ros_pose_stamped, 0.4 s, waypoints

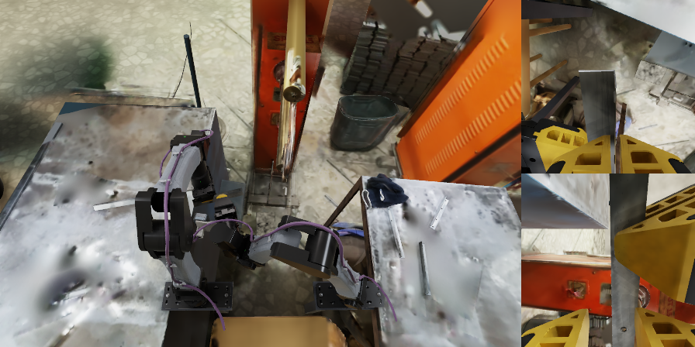R 281 166 93, 95 27 -18, 18 2 98, 26. L 289 216 104, -16 -4 -99, 95 27 -17, 2. Camera -81 46 921, 49 -1 -87, 0 -100 1
right_pose: {position: {x: 0.2814, y: 0.1661, z: 0.0929}, orientation: {x: 0.474, y: 0.605, z: 0.517, w: 0.378}}
right_gripper: {position: 0.0259}
left_pose: {position: {x: 0.2888, y: 0.2162, z: 0.1043}, orientation: {x: -0.600, y: -0.796, z: 0.065, w: 0.053}}
left_gripper: {position: 0.0016}

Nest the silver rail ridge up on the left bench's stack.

right_pose: {position: {x: 0.2818, y: 0.1659, z: 0.0928}, orientation: {x: 0.475, y: 0.606, z: 0.516, w: 0.375}}
right_gripper: {position: 0.0250}
left_pose: {position: {x: 0.2888, y: 0.2162, z: 0.1043}, orientation: {x: -0.600, y: -0.795, z: 0.065, w: 0.053}}
left_gripper: {position: 0.0000}
